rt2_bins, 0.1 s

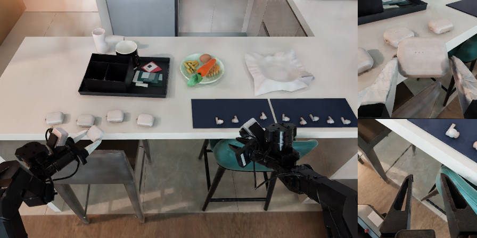R 441 -168 76, 65 55 -53, 66 -75 3, 33. L 460 300 57, 78 -62 -7, -61 -79 7, 59. Camera 1 2 749, 62 1 -79, 4 -100 1

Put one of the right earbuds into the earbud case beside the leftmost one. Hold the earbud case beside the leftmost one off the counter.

0 130 129 127 128 129 124 169 131 138 128 128 128 134 207
